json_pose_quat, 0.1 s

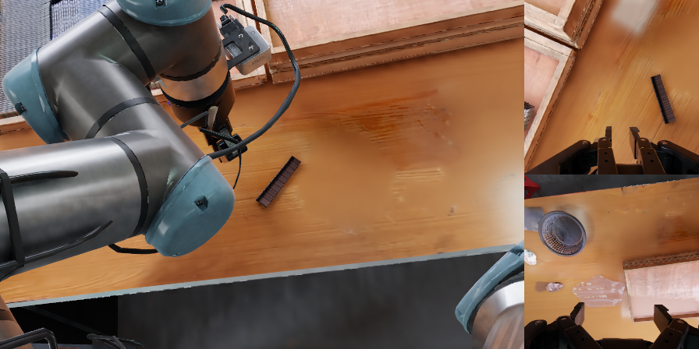R 374 -361 412, 48 1 -88, -2 100 0, 88. L 336 135 51, 0 0 -100, -81 -58 0, 26. Camera 7 5 713, 39 10 -91, 4 -100 -9
{"right": {"position": [0.374, -0.361, 0.412], "rotation": [0.247, -0.010, 0.969, 0.001], "gripper": 0.088}, "left": {"position": [0.336, 0.135, 0.051], "rotation": [0.000, -0.890, 0.456, 0.001], "gripper": 0.026}}

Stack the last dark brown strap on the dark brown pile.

{"left": {"position": [0.318, 0.082, 0.046], "rotation": [0.000, -0.934, 0.357, 0.001]}}
